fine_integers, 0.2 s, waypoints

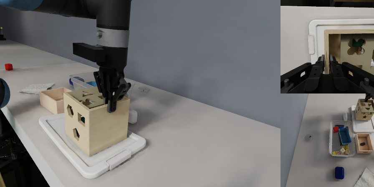R 352 -367 153, 1 6 -100, -1 100 6, 10. Camera 72 -748 348, 68 66 -32, 71 -70 6
35197,-36656,15321,-138,31346,942,1009

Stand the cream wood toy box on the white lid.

35213,-36485,15283,-137,31325,-824,3412
